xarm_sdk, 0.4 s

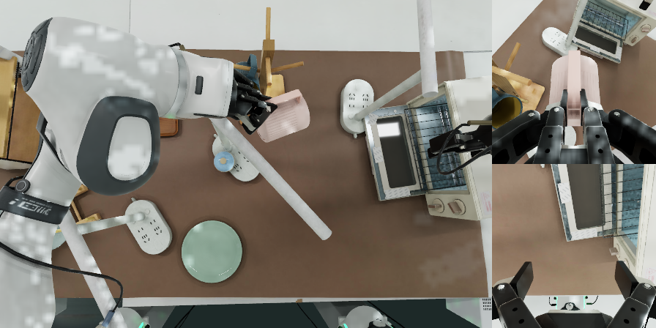R 534 -440 304, -15 0 -99, -2 -100 0, 88. L 617 -49 381, 10 -68 -72, -88 -40 26, 15. Camera 456 -6 864, 11 0 -99, -1 -100 0
right.set_servo_cartesian([534.1, -440.2, 304.4, 179.8, 8.4, -1.0])
right.set_gripper_position(850)
left.set_servo_cartesian([617.2, -49.0, 380.5, 160.5, -39.8, -52.9])
left.set_gripper_position(148)

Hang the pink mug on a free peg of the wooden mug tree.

left.set_servo_cartesian([624.8, -24.6, 361.5, 159.1, -40.2, -51.5])
left.set_gripper_position(0)
